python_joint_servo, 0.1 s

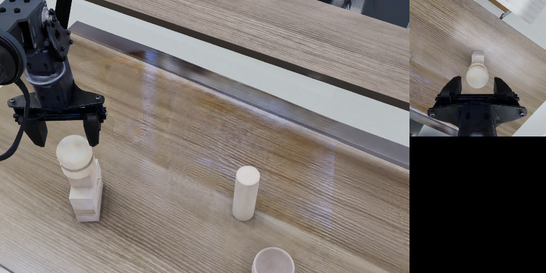R joints 25 -1 18 0 76 -6, 248 119 157, -1 -1 -100, -49 87 0, 51. Camera 17 -181 588, 55 28 -79, 46 -89 0
arm.servo_j([0.429, -0.025, 0.310, 0.003, 1.329, -0.099])
arm.gripper.move(0.051)

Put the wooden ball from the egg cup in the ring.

arm.servo_j([0.427, -0.074, 0.235, -0.002, 1.405, -0.100])
arm.gripper.move(0.052)
